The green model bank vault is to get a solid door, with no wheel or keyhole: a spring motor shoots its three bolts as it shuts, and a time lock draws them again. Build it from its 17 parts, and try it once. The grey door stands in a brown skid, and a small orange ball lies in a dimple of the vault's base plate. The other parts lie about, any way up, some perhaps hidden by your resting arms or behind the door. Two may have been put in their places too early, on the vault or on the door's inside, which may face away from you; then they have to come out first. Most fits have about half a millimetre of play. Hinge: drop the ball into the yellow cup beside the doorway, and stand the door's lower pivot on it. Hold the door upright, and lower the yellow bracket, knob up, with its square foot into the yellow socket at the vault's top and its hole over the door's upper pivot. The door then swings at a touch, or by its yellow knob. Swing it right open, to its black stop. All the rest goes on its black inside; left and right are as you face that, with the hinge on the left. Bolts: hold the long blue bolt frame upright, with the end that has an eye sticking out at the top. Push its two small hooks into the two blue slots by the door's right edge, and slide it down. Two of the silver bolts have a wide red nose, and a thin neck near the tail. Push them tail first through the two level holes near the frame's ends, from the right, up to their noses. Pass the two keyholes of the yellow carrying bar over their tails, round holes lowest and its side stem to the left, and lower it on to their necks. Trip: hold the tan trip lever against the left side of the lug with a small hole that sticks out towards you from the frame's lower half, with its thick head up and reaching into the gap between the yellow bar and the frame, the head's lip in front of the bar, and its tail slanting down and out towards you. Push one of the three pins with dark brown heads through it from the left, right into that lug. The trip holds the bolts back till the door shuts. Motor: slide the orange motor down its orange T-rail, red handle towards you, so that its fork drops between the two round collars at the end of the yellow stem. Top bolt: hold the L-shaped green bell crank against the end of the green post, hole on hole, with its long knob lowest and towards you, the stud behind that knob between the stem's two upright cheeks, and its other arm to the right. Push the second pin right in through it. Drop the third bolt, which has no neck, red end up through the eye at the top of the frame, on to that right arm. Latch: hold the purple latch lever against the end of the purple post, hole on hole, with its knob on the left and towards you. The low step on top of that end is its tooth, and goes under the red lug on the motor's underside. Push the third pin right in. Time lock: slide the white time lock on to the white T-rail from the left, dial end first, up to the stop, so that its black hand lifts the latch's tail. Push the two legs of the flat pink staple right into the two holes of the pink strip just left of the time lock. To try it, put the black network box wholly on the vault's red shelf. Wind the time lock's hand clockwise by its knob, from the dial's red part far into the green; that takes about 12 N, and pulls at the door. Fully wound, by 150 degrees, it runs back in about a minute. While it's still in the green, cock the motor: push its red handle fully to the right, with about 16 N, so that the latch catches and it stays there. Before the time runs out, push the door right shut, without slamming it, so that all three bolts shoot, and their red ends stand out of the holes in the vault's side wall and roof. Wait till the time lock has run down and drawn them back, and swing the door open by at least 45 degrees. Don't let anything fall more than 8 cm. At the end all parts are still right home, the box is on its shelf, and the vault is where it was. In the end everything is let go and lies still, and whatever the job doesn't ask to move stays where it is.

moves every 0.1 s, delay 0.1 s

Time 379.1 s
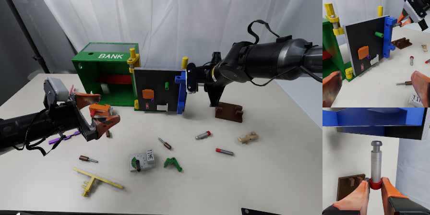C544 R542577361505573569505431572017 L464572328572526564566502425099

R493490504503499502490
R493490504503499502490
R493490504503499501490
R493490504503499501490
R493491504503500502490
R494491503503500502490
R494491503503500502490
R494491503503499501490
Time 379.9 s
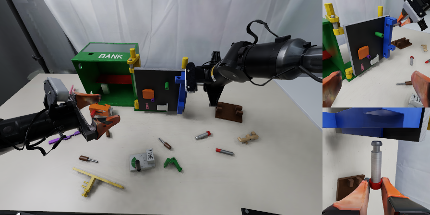C544 R542577362505572569506431572017 L464572328572526564566502425099

R494491503
R494491503
R494492502
R494492502
R494492502
R494492502
R494492502
R495492502
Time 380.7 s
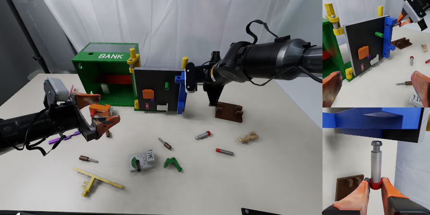C544 R542576362505572569505430572017 L464572328572526564566502425099

R496492502
R496492503
R496493502
R496492502
R496492502
R496492503
R496492502
R496492502
R495493502
R496493502
R496492502
R496492502
R496493502
R496493502
R496492502
R495493502
R495493502
R496492502
R496493502
R496493503
R496492503
R496493502
R496493502
R496493502
R496493502
R496493502
R495493502
R496493502
R497494502
R498495502
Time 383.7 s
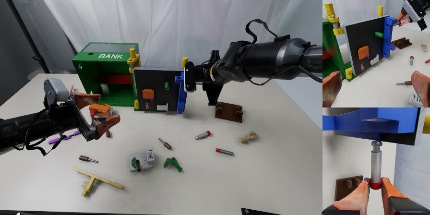C544 R541576362504571570505430571017 L464572328572526564566502425100

R498495501
R498496501
R499496501
R499496501
R498496501
R498496501
R498496501
R499496501
R498496501
R498496501
R498496501
R499496501
R499496501
R499497500
R499497500
R499497500
R499497500
R499497500
R499497500
R499497500
R499498500
R500498500
R500498501
R500498501
R500498500
R500498500
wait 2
R497497500
R495496499
R496497499
hold
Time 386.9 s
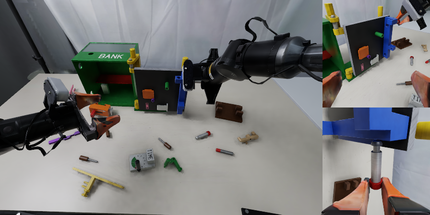C544 R539574362503570571505429570017 L464572328572526564566502425100

R502500499
R503500499
R502500499
R502501499
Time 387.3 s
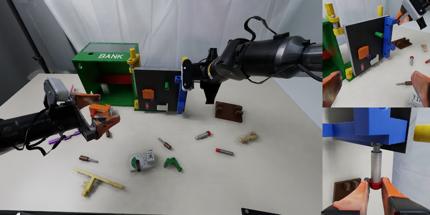C544 R539574362503570571505429570017 L464572328572526564566502425100

R502501499
R502501499
R502501499
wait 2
R502500500
R503500500
R503501500
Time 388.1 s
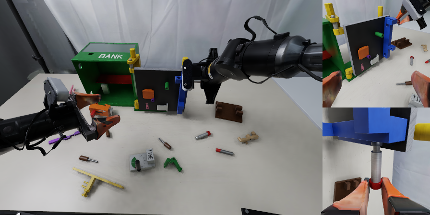C544 R539574362503570571505429570017 L464572328572526564566502425100

R502502500
R502503500
R502503500
R502503500
R502503500
R502503500
R501502500
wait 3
R499501500
R497502499
R496502499
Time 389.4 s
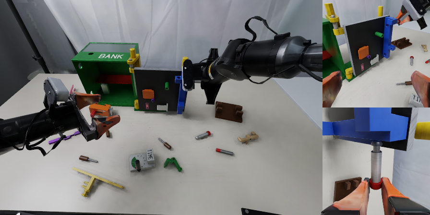C544 R539574362503571571505429570017 L464572328572526564566502425100

R494502500
R494501500
R495502500
R496502500
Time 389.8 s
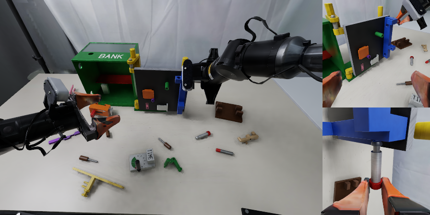C544 R539574362504570571506429570017 L464572328572526564566502425100

R496502500
R496502500
R497502500
R497502500
R497502500
R497502500
R497502500
R497502500
R498502500
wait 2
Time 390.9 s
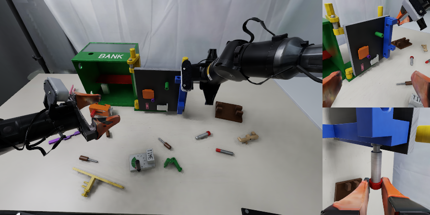C544 R538574362503570571505429570017 L464572328572526564566502425100

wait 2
R498499502500499499490
R496499502500497499490
R495499502500497499490
R494499501
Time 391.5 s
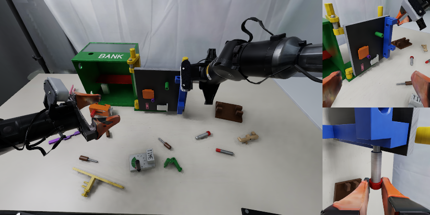C544 R538574362503570571504429570017 L464572328572526564566502425100

R493499501
R494500500
R495500500
R496500499
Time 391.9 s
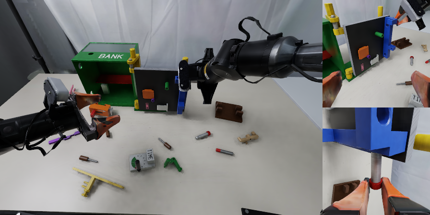C544 R536574363502570571502429570017 L464572328572526564566502425100

R495500500
R494501500
R495500500
R496500500
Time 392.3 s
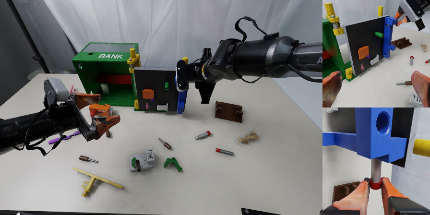C544 R534574363502570571503429570017 L464572328572526564566502425100

R498500500
hold
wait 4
R495499500
R491499500501500501490
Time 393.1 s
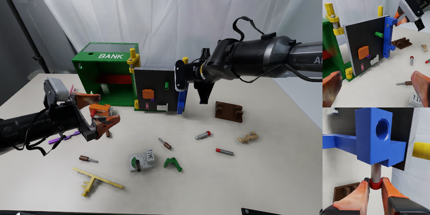C544 R534574363502571571503429570017 L464572328572526564566502425100

R492499500
R493499500
R493498501501499501490
R492498501
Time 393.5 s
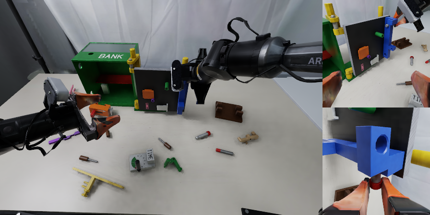C544 R531574363502570571503429570017 L464572328572526564566502425100

R494498501
R495498501
R497498500
R498498500
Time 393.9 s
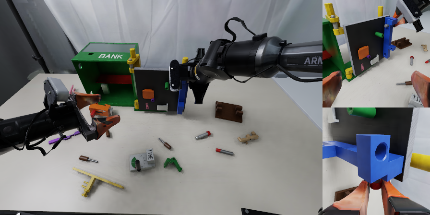C544 R530574363502570571503429570017 L464572328572526564566502425100

R501499500
R504500500500501500490
R505500500
R503500500
R503500500
R503500500
R503500500
R503500500
R503500500
R503500500
R502500500
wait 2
R502500499500500499515
R502500499500500499515
R501500499500500499512
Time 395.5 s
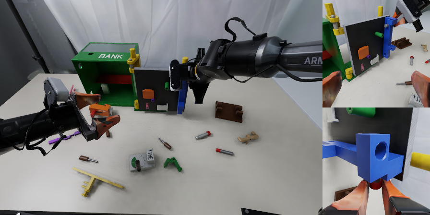C544 R530574363502570571503429570030 L464572328572526564566502425100

hold
hold
hold
hold
hold
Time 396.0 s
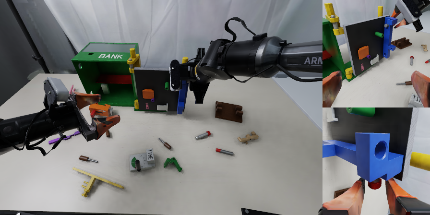C544 R530574363502570571503428570031 L464572328572526564566502425100

hold
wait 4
R499494493
R497488487
R499481479498502504500
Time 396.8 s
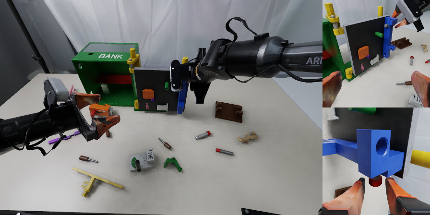C544 R531573361503570572503428570031 L464572328572526564566502425100

R500477474496504508500
R503485482493507513469
R505494492492510516469
R506499500491512518483
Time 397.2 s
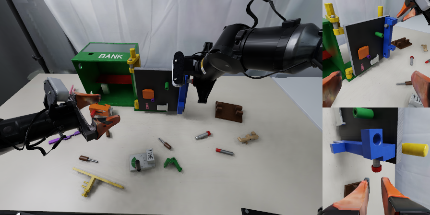C544 R531568355500574567516434573000 L464572328572526564566502425100

R506499504492512519500
R505498504492512519500
R504498505492512519500
R504499505492512519500
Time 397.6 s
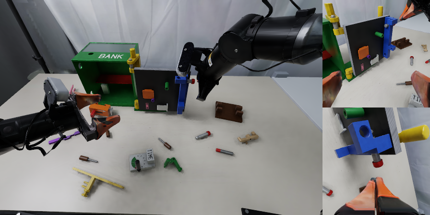C544 R534568355495579561537445575000 L464572328572526564566502425100

R504500505492512520500
R504501505492512520500
R503501506492512519500
R503501506492512519500
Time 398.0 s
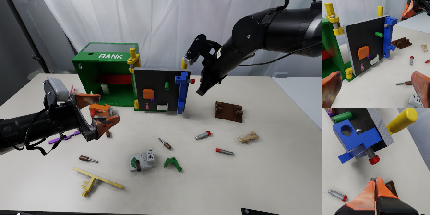C544 R536568355485583554560464571000 L464572328572526564566502425100

R503501506492512519500
R504502506492512519500
R503501506492511519500
R503501506492511519500
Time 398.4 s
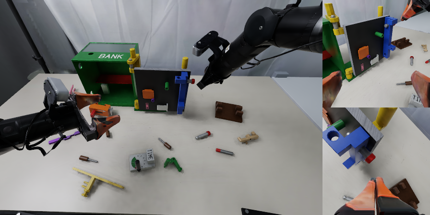C544 R538569356476584549576485564000 L464572328572526564566502425100

R503501506492512519500
R504501507492512519500
R504502507492512520500
R504502506492512520500
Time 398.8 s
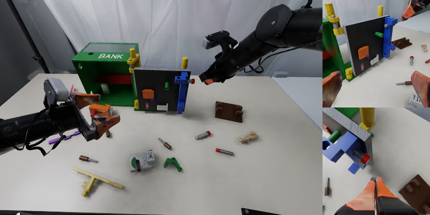C544 R539569356467582546584504554000 L464572328572526564566502425100

R504503505492512520500
R504505504491512519500
R504505504491512519500
R504505504491512519500
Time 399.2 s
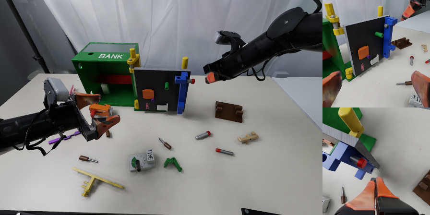C544 R540569357456578544588526541000 L464572328572526564566502425100

R505505504490512520500
R505505504490512520500
R505504504490513520500
R502505505491513520500
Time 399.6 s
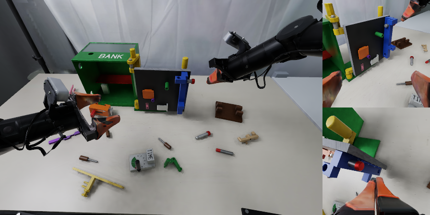C544 R542570358445572544584550523000 L464572328572526564566502425100

R500505506491513520500
R494506507494509515500
R490506508496505509500
R489506507498502504500
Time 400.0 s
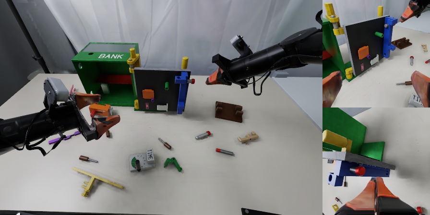C544 R541571359439565545576564509000 L464572328572526564566502425100

R489506507
R490505507
R491504508
R492503509
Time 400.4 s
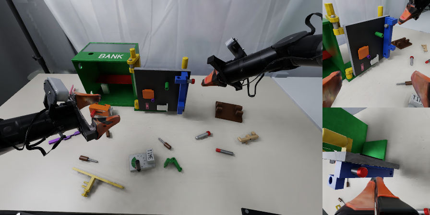C544 R537573359438566543576565509000 L464572328572526564566502425100

R492504509
R493502509
R496501508
R498500507
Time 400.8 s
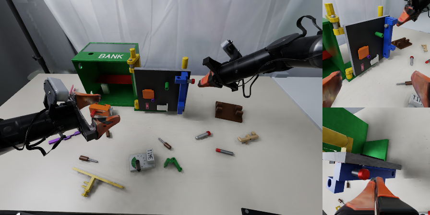C544 R535574359438566543576565508000 L464572328572526564566502425100

R499499507
R500499507
R500499507
R500499507
R500499507
R500499507
R500499505
